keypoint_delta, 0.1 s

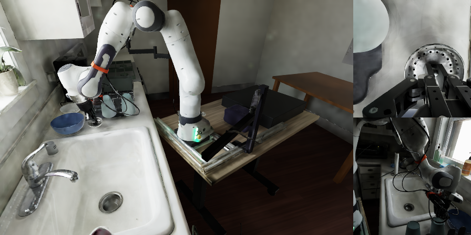R -469 557 884, 9 97 21, 23 19 -96, 12. Camera 605, 0 51 86, 100 0 0

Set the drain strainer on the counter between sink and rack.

R497509506501500494495496517
